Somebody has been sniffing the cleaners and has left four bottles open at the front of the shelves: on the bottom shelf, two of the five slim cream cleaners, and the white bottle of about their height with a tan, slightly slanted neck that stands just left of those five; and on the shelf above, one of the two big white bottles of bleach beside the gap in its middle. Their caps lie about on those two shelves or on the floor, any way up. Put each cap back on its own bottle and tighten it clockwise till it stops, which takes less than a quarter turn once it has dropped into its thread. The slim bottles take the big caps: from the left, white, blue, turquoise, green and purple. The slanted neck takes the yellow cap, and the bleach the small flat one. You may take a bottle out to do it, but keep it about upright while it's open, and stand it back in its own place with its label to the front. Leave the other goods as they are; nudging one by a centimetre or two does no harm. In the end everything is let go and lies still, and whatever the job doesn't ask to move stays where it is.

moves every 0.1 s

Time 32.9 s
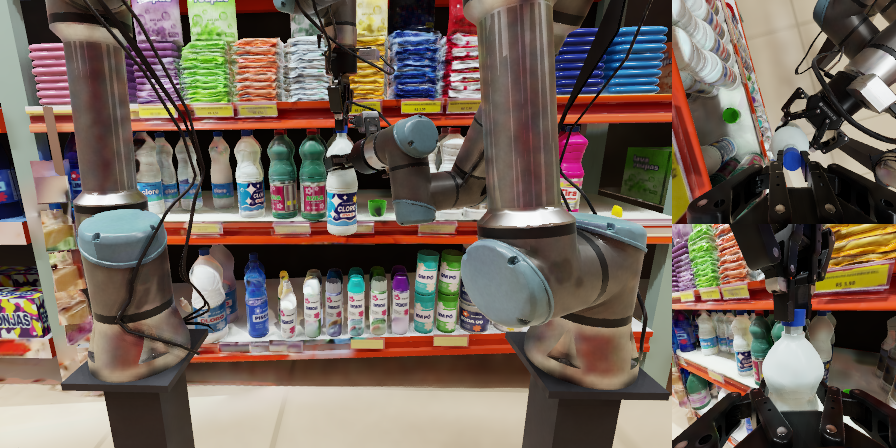C515 R503529496457526586590500545065 L504507495500600500470500405027

L499503500
L499502500
L500502500
hold
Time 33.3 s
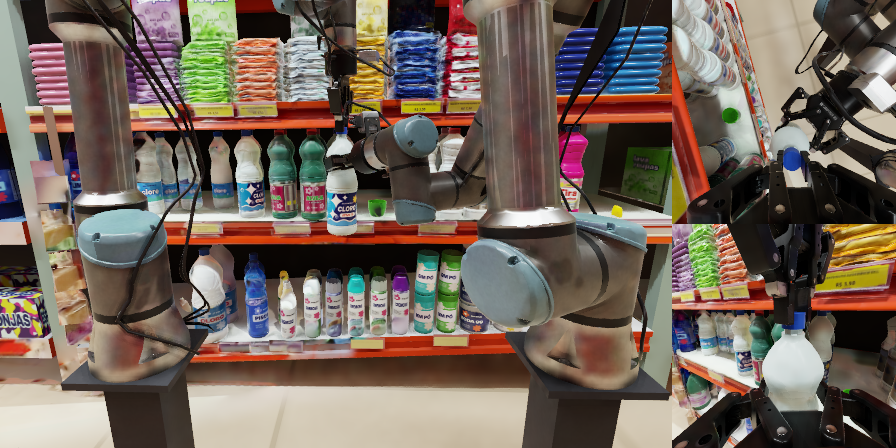C515 R503529496457526586590500545065 L504508495500600500470500405027

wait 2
L500500500499508500490
L500500500499516500490
L500501500499524500490
L500502500499529500490
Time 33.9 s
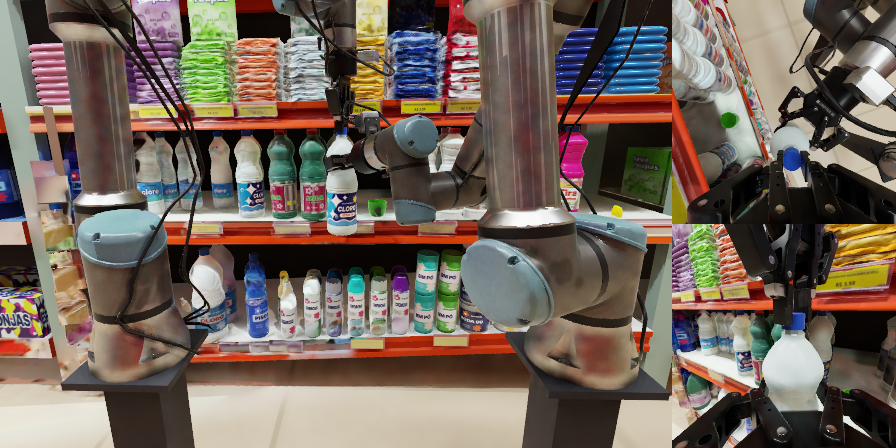C515 R503529496457526586590500545065 L504508495500600499460499408027

L500502501499532500490
L500503501499533500490
L500502501499534500490
L500503501500534500490
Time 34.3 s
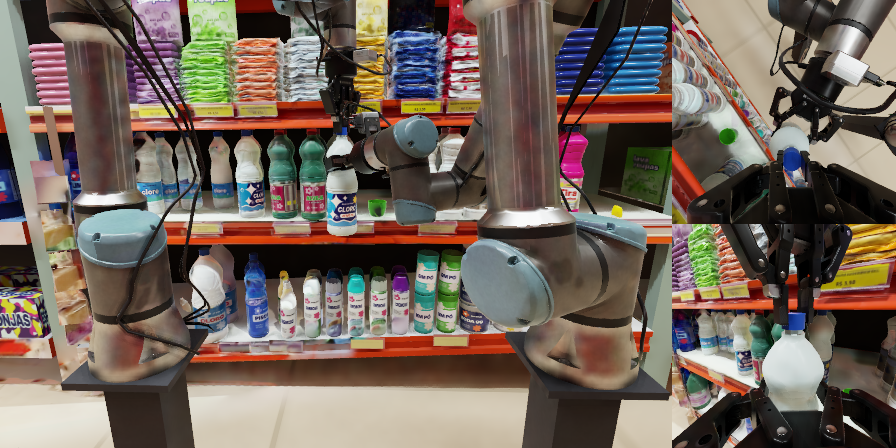C515 R503529496457526586590500545065 L504508495500600498437499423027

L500502501500534500490
L500502501500534500490
L500502501500534500490
L500502501500534500490
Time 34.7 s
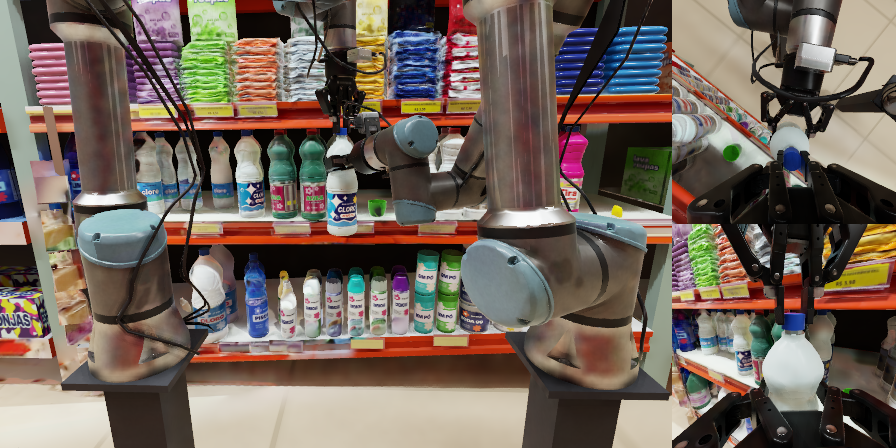C515 R503529496457526586590500545065 L504508495500600498417499444027

L501502501500534500490
L501502501500534501490
L501502500500534501490
L501502500499534501490
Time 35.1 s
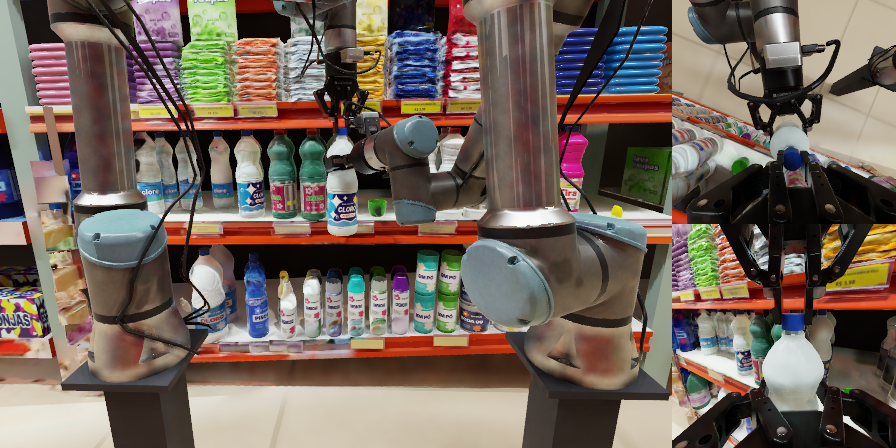C515 R503529496457526586590500544065 L504508495500600499405499469027

L500502500499534501490
L500502500499535500490
L501502500499535500490
L501502500499535500490
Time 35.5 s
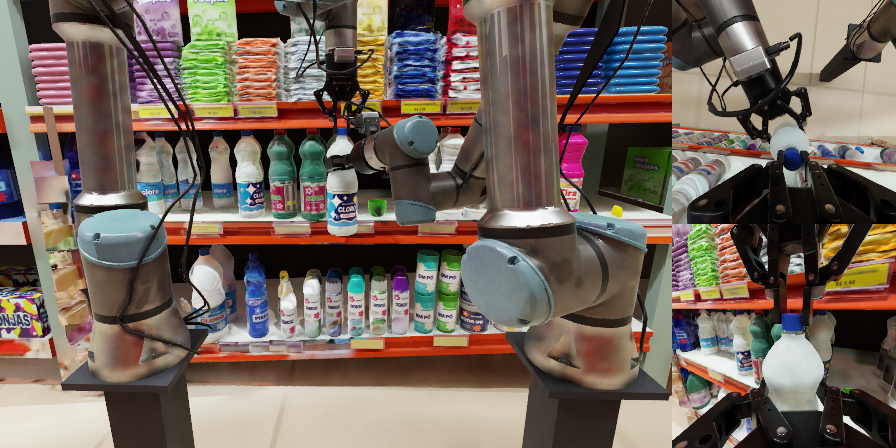C515 R503529496457526586590500544065 L504508495499600498400499498027

L501502500499534500490
L501502500500534500490
L501502500500534500490
L501502500500534500490
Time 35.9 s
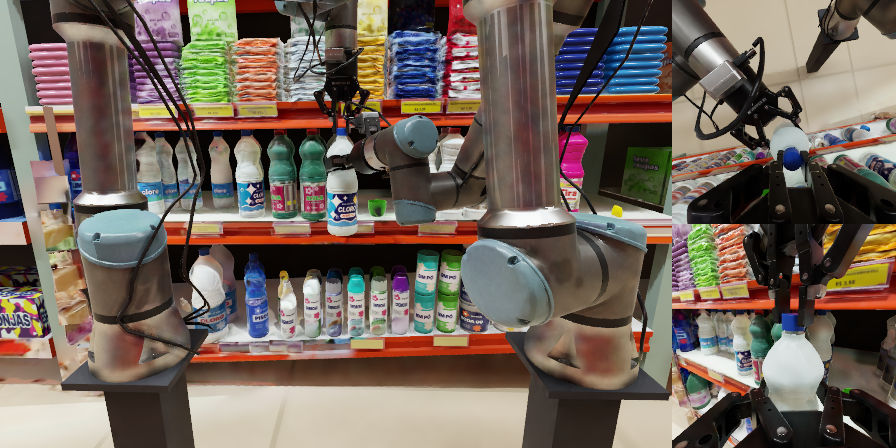C515 R503529496457526586590500544065 L504508495499600498403500526027

L501502500500534500490
L501501500500534500490
L501501500500534501490
L501501500499534501490
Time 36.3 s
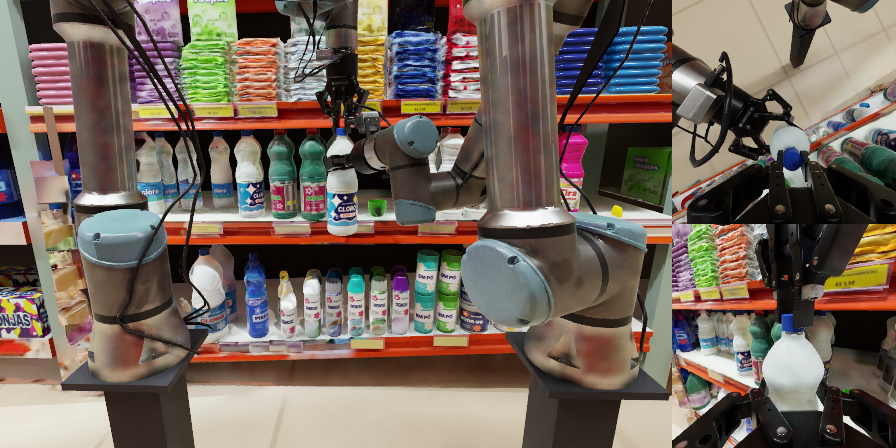C515 R503529496457526586590500544065 L504508495499600498414500552027

L501501500499534501490
L501501500499534500490
L501501500500535500490
L501501500500535500490
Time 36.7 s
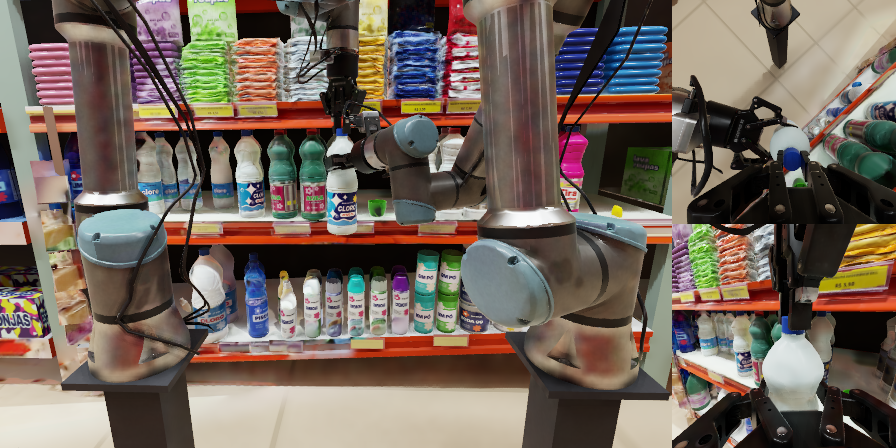C515 R503528496457526587590500544065 L504509495498600498433500574027

L501501500500535500490
R499502500 L501502500500534500490
R499502500 L501502499500534500490
R500502500 L501503499500534500490
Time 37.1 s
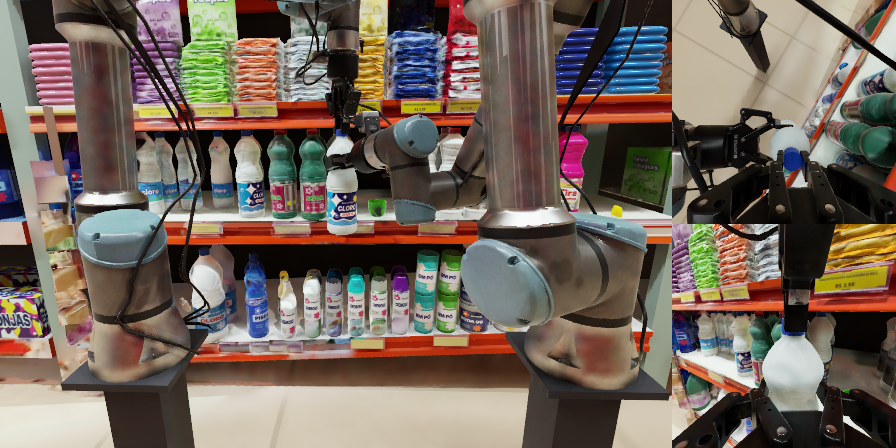C515 R503529496457526587590500544065 L504509495498600499456500590027

R500502500 L501503499500534499490
L501502499500534499490
L501502499499535499490
L501502499499535500490
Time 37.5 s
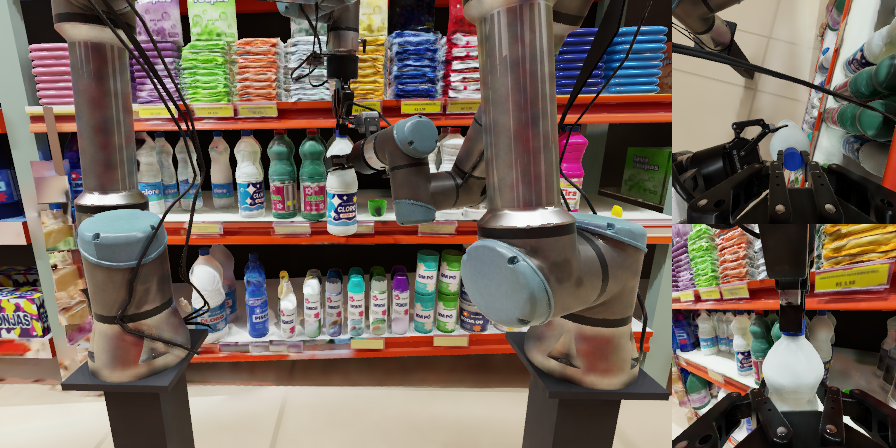C515 R503529496457526586590500544065 L504509495498600499483501599027

L501501499499535500490
L501501499500534500490
L501502499500534500490
L501502499500534500490
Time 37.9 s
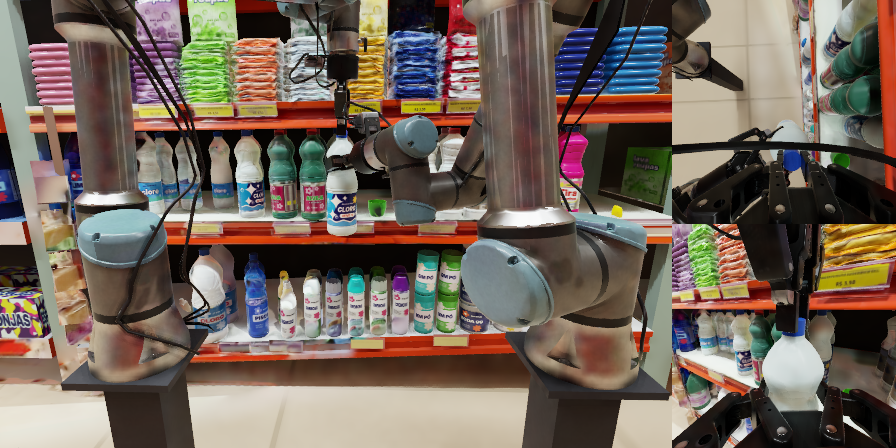C515 R503529496457526586590500545065 L504510495498600499512501599027

L501502499500534500490
L501502499499535500490
L501501499499535500490
L501501499499535500490
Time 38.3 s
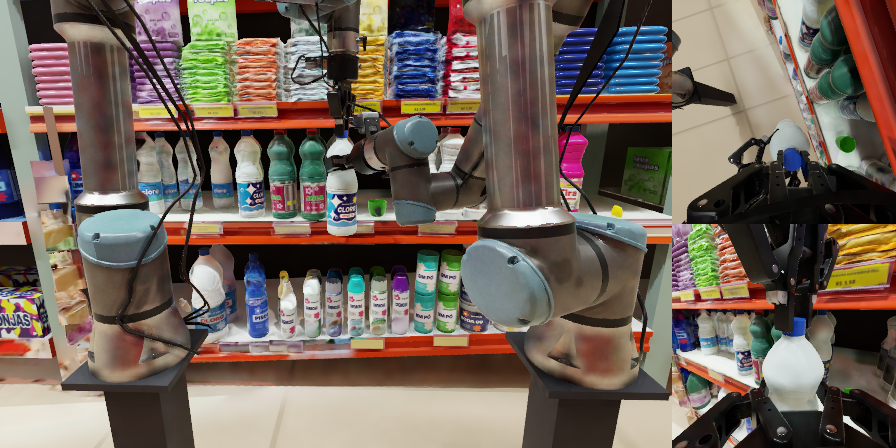C515 R503529496457526586590500545065 L504510494498600499540501592027

L501501499500526500490
L501501499500518500490
L501501499500510500490
L500501499500505500490
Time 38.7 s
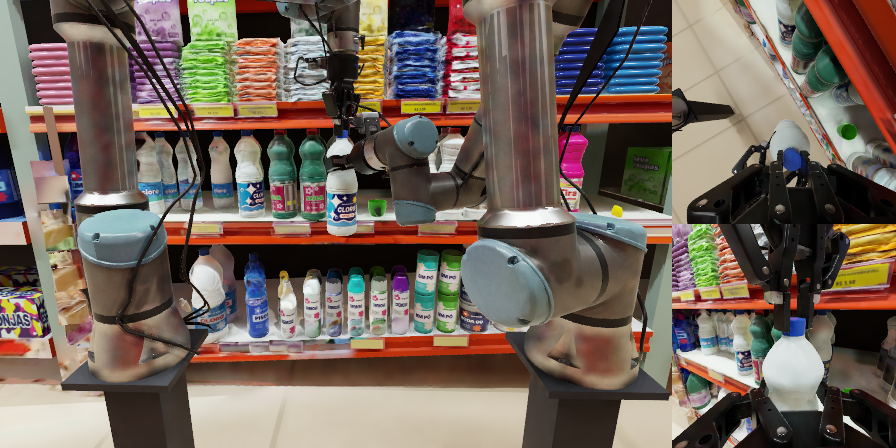C515 R503529496457526586590500545065 L504510494498600500555501584027

L500500500500500500490
L500500500500500500490
L500499500
L500498500
hold
L500498500500504500490
L500499500500508500490
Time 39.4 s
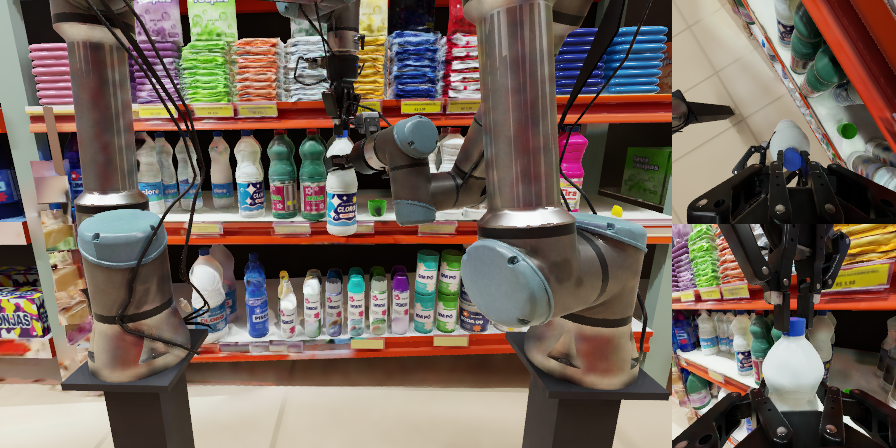C515 R503529496457526586590500545065 L504510494498600500556501583027

L500500500500512500490
L500500500500500500490
L500500500500500500490
hold
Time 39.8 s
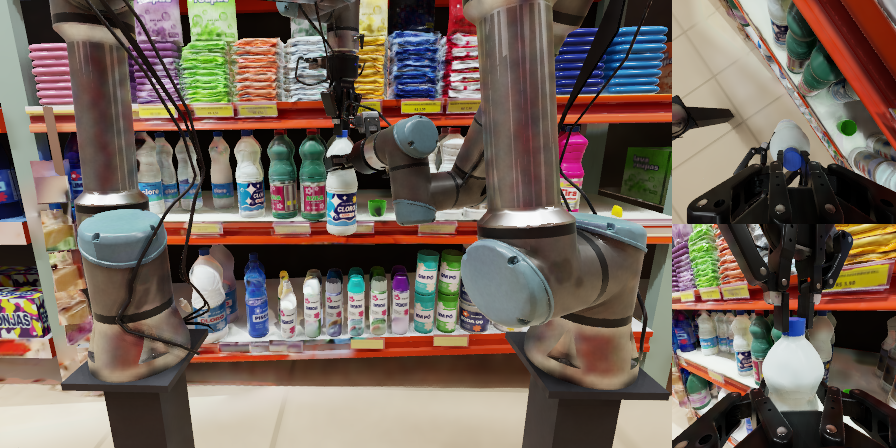C515 R503529496457526586590500545065 L504509494498600500559501580027

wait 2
L500499500
L500498500
L500498500
L500497500
L500497500
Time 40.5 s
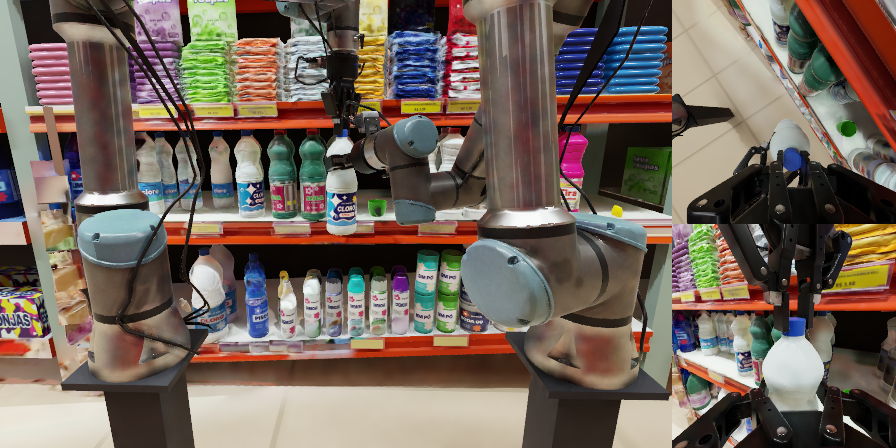C515 R503529496457526586590500545065 L504509494498600500558501581027

L500496500
L500500500
R500502500
R500502500
R500502500
R500502500 L500500500500500500540
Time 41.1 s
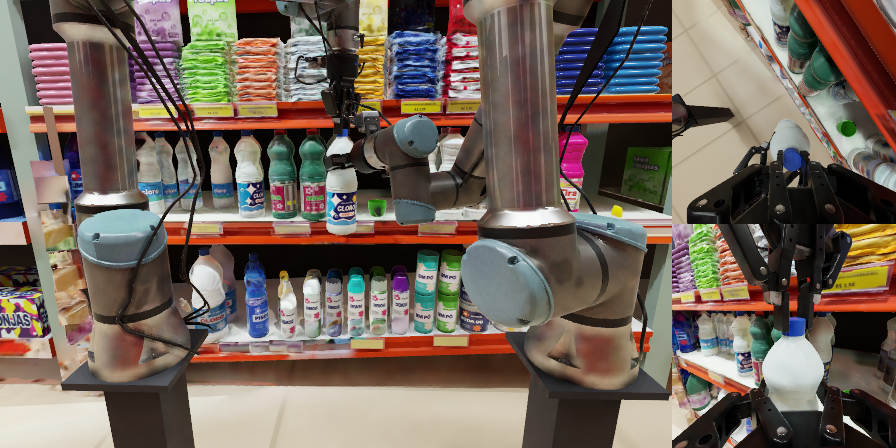C515 R503528496457526587590500545065 L504509494499600500558501581027

R500502500 L500500500500500500540
R500502500 L500500500500500500540
R500502500 L500499500500500500540
L500480500500500500540
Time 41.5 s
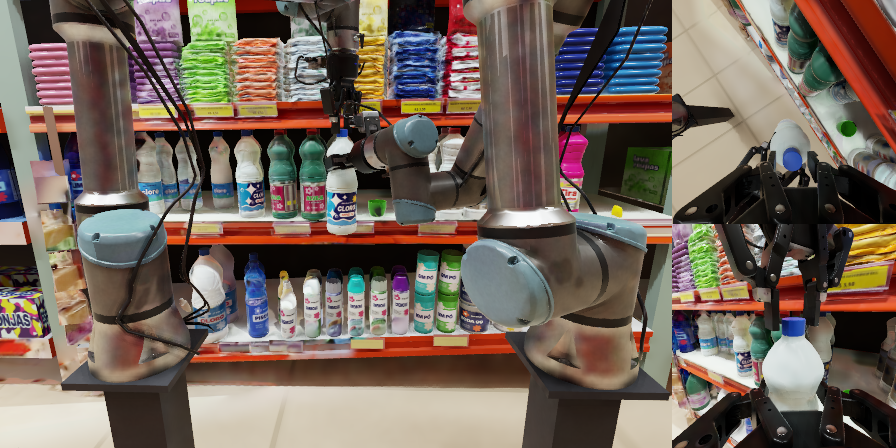C515 R503529496457526587590500544065 L504509494498600500558501581054

L500460500500500500529
L501440500500500500515
L501429500500500500509
L501427500500500500505
